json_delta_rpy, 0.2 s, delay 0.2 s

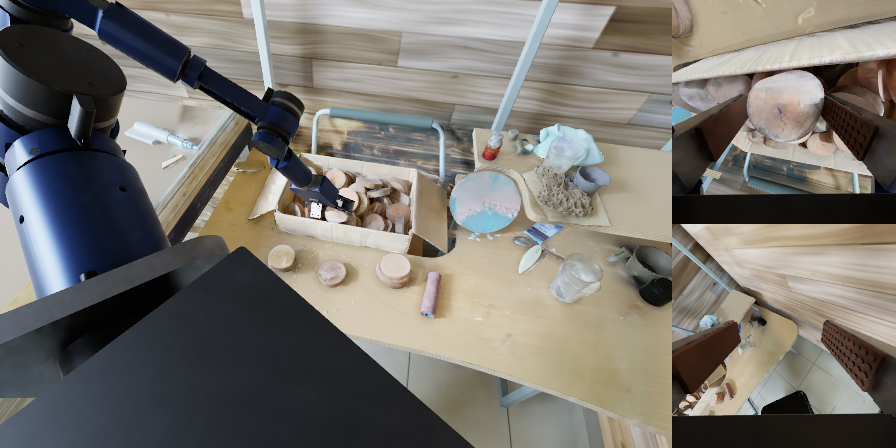R 325 -510 480, 77 -1 -64, -35 -84 -40, 75. L 436 417 88, 48 -8 -87, -28 93 -24, 69. Base. Head 42 50. Camera 8 42 720, 48 43 -77, 67 -74 0

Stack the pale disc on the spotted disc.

{"left": {"position": {"x": 0.5, "y": -0.1, "z": 7.0}, "grip": 0.71}}
